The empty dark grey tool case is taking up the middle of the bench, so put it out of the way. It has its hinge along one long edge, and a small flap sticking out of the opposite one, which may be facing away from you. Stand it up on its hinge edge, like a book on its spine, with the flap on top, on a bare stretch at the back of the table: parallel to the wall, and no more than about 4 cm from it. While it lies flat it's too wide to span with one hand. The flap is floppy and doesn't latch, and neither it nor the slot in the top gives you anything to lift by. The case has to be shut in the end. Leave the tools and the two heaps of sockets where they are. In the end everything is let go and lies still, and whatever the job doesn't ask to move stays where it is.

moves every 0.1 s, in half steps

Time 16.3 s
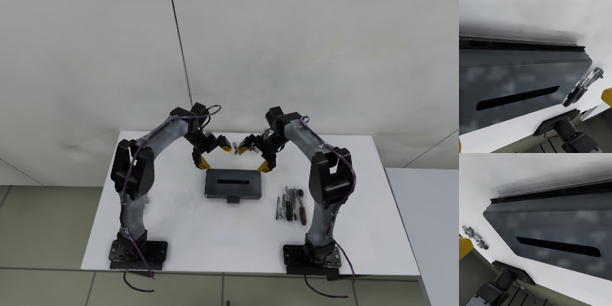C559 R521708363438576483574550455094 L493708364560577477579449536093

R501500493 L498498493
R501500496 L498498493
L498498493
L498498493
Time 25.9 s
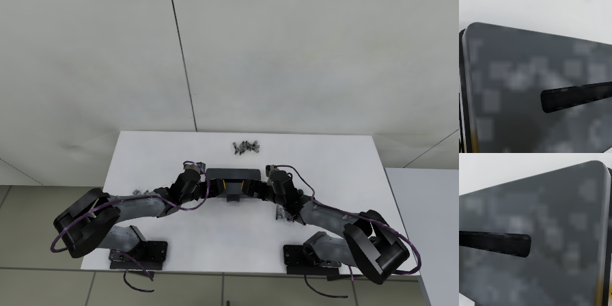C559 R526722344446564555580559510094 L487723346557564552580442484093

R459404527502486521500 L552404520498516476500
R460410532494486522500 L553402525493516475500
R461420524488484522500 L553406522488520475500
R462438512482482519500 L554416512485522475500
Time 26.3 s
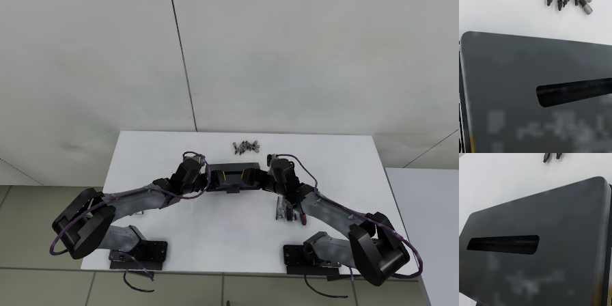C559 R526713351446563555579562507094 L487717351555567550581442490093

R462458503480480516500 L556426507483522474500
R463468496477478517500 L557436503483524474500
R463472493480478516500 L557442503485522475500
R463470490487480518500 L557444500490522475500
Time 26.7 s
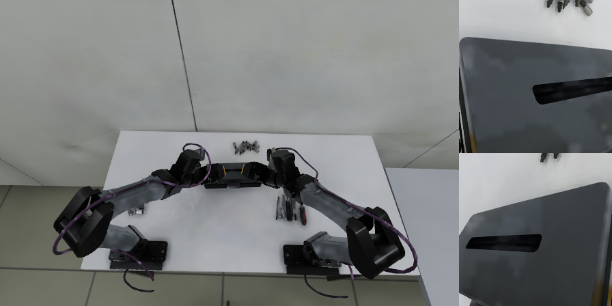C559 R526712353446568549579562501094 L487714353555571544580441495093

R461470489492480517500 L555448496496522475500
R461470489495480517500 L555448493499522475500
R461466492497482519500 L555450496502520474500
R460464493499482518500 L555450496502520474500
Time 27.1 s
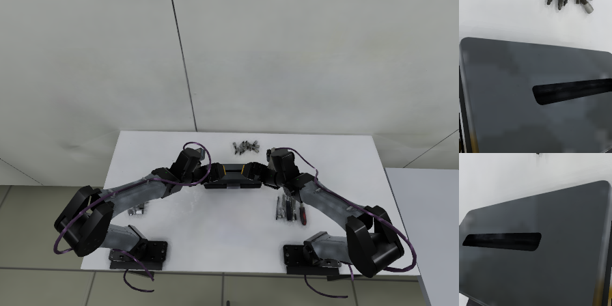C559 R526713352446570546579561500094 L487714352555572542580440496093

R462462495501482520500 L555448496502520474500
R460462496501482520500 L555450496502520474500
R460462496501482520500 L555450496502520474500
R461458505490482520500 L554446506490520475500
R462456514477482519500 L554444515478520477500
R463454523468482520500 L553442525466520477500
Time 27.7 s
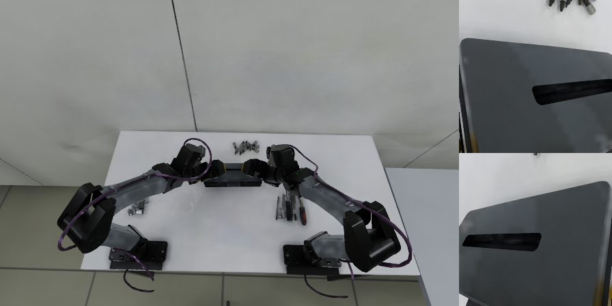C559 R526712355446573542579561495094 L487713355555575538581441500093

R463456520463482520500 L553444522462520476500
R462462512456480522500 L550452516456522476500
R462468506449480521500 L550458511451522477500
R462474503444480522500 L550462511445522477500
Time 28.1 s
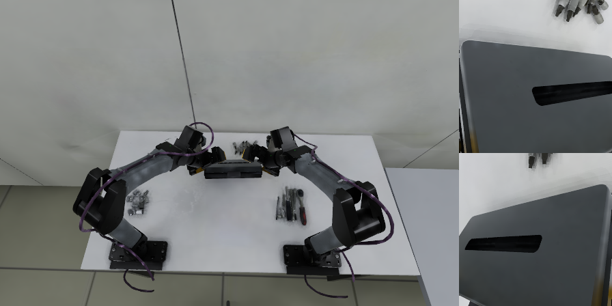C559 R526710363446579529578559481094 L487711363554581524581443514093

R462476500442480522500 L550464508444520476500
R463480496439482525500 L550468505442520474500
R464480492436482526500 L548470501439520474500
R463482488437484527500 L550472499441520473500
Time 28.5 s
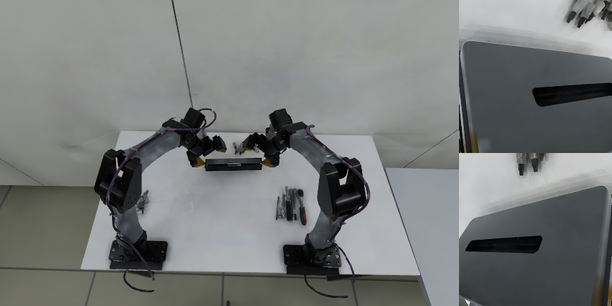C559 R527710371446584510578554468094 L488711370552585504581449528093

R463484485436486528500 L548476495441518473500
R461484481436486528500 L546478491441516473500
R461486475437488527500 L545480487442514471500
R462486465447490528500 L546480477453512471500
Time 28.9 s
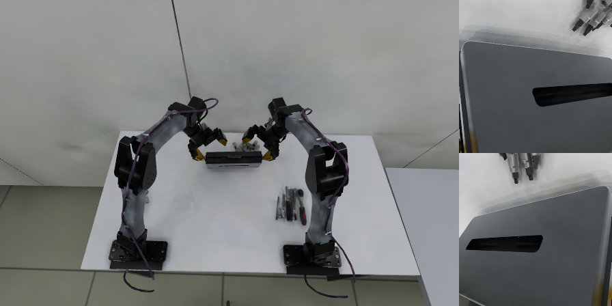C559 R527711377445584494578548459094 L488711376552585488581455537093

R460486461453492528500 L545480471456512471500
R460488461454492526500 L545482471461510472500
R462488468454494526500 L547482478461508472500
R462486465460494526500 L547480475466506472500
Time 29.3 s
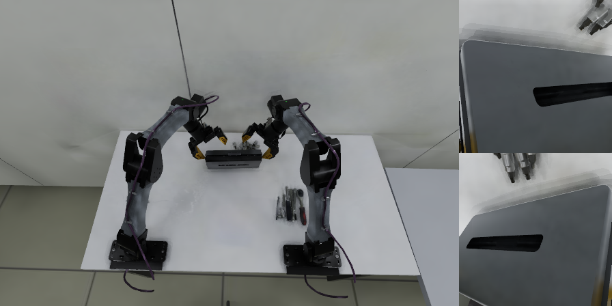C559 R527711379445582484578544455094 L488712378551583478582460541093

R462488465463496526500 L547482475468506470500
R462490465463496526500 L546484477468506470500
R462494471461498524500 L546486482466504472500
R462492468463498526500 L546486480469504472500
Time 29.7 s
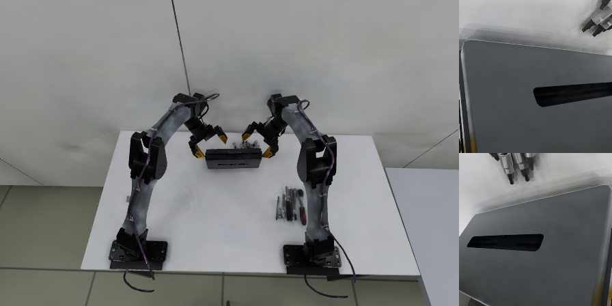C559 R527712380444581480578542453094 L488713379551582473582463543093

R460492464467498524500 L547484475473504470500
R461490459470498524500 L547482472476504470500
R461490459471498523500 L547482472477502471500
R461490459471498523500 L548482474479502470500
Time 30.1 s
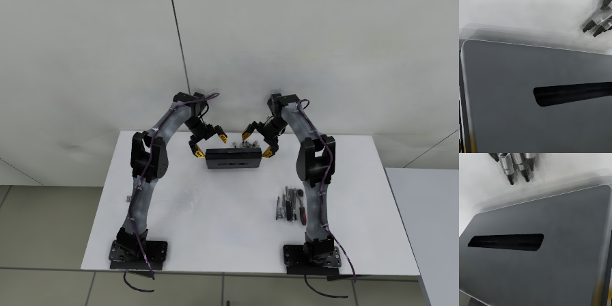C559 R527712381444580479577541452094 L488713379551581471582463543093

R461490459471498523500 L547482475479502470500
R461490459471498523500 L547482475479502470500
R461492459471498523500 L547482475479502470500
R461490459471498523500 L547482475480502471500
R477498468471498517500 L529490489479502475500
R492504476471498511500 L510496501478500483500
R508506485471498508500 L492498506480500487500
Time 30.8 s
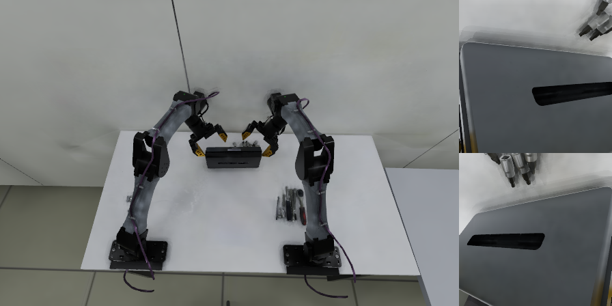C559 R527712382444579477577541452094 L488713381551580470582463543093

R524508489472498504500 L475500501480500490500
R500500500500500500500 L500500500500500500500
R500500500500500500500 L500500500
R502506504 L499506504
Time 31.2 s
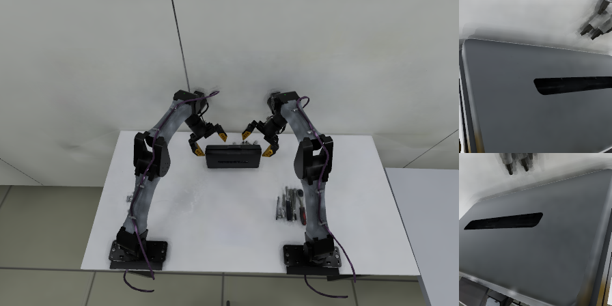C559 R527710380444578474578539451094 L487713381551581470583464542093

R508500497 L493502499
R507500495 L494500497
R508500494 L494498495
R508500491 L495496493494498500500
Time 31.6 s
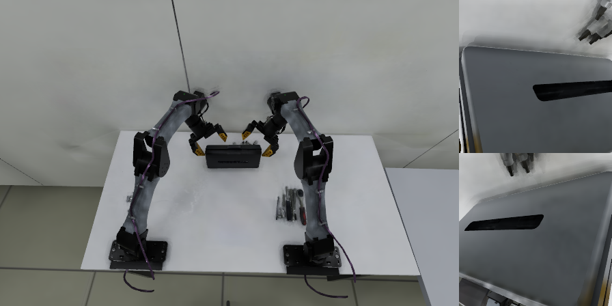C559 R527710381443578474578540451094 L487713382551581472583463542093

R509498487 L494496492493498499500
R511496485 L494496492493498499500
R511494483493502499500 L494496492493498499500
R511492483493502499500 L494496492493498499500
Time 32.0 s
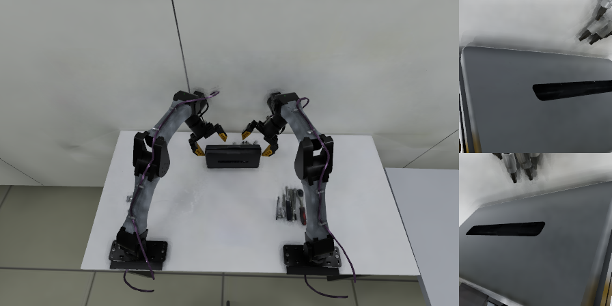C559 R526711382443579477577542452094 L487713382551581472583463542093

R510490480491502498500 L494496492493498499500
R510490480490502499500 L497496492494498500500
R512490478490502499500 L498496493
R520486478499502499500 L490488491504500496500
R527482476510502498500 L481480488514500494500
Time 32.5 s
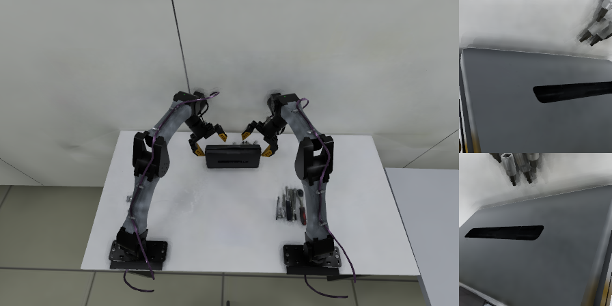C559 R526712382443579477577542452094 L487714382551581472583463542093

R539470476523500499500 L470468486525498493500
R545456484534498498500 L463446493539496490500
R549454494544494499500 L459440503550494489500
R554462500550490499500 L461446507556492492500
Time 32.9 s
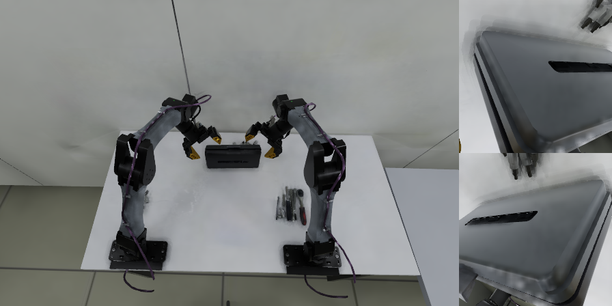C559 R529709378443581488577548459094 L483710377554582482581455539093

R544474497551490498500 L474464511559494495500
R529482494551492498500 L486478512557496497500
R520484493552494496500 L495486514558496499500
R515482498555496496500 L501486514558496499500
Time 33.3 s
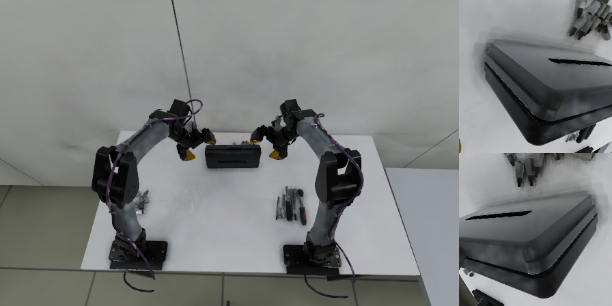C559 R534707376443582507578557475094 L478707374556583507579445527093

R513482501557498497500 L503482511559498500500
R511482502558498499500 L509476511562500500500
R506482503559498497500 L510474512562500500500
R504482504559498497500 L508476512562498500500
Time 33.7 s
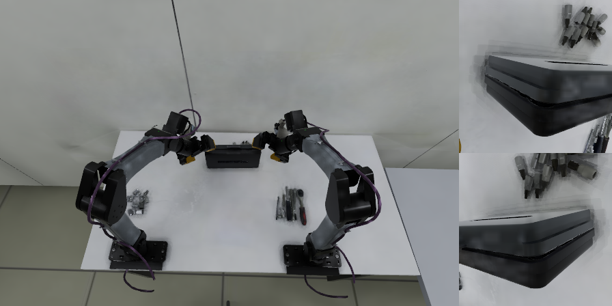C559 R535707373443577527578562489094 L478707371555579526579440513093

R504480504561498496500 L508476515564498501500
R506480505562498497500 L505474515565498500500
R506480505562500497500 L506472517567498501500
R505478507562500497500 L506468517568500500500
